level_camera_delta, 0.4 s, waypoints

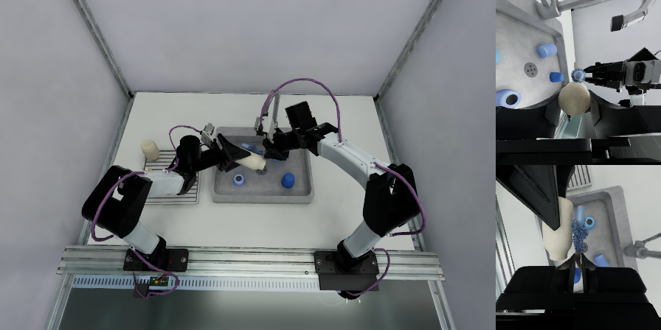R 67 771 492, -74 65 19, 22 -4 97, 11. L -8 762 476, 85 18 49, 24 -97 -8, 52. Camera 931, 1 86 50, 100 -1 0

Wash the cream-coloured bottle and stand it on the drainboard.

R504504495498500499489 L500500501500499500459
